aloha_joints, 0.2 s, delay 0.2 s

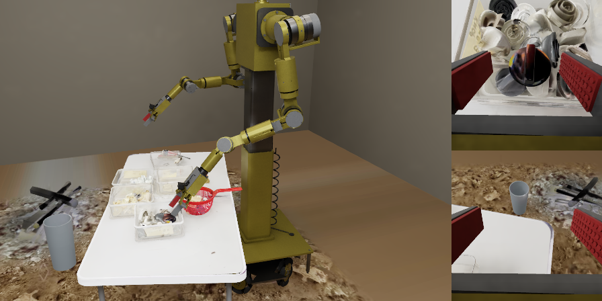R joints -101 89 -105 100 -21 -45 -158, 560 -438 228, 73 -4 -69, -1 -100 5, 83. L joints -78 -91 106 -78 25 30 -31, 509 404 86, 64 -1 -77, -2 -100 0, 67. Torso joints 402. Base. Camera 670 1882 884, -24 -91 -34, -97 25 0
[-1.369, -1.580, 1.853, -1.357, 0.435, 0.520, -0.539, 0.81, -1.766, 1.559, -1.831, 1.748, -0.359, -0.792, -2.761, 1.00, 0.402, 0.000, 0.000, 0.000]

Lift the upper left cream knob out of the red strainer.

[-1.358, -1.564, 1.869, -1.410, 0.415, 0.558, -0.531, 0.83, -1.766, 1.559, -1.831, 1.748, -0.359, -0.792, -2.761, 1.00, 0.402, 0.000, 0.000, 0.000]
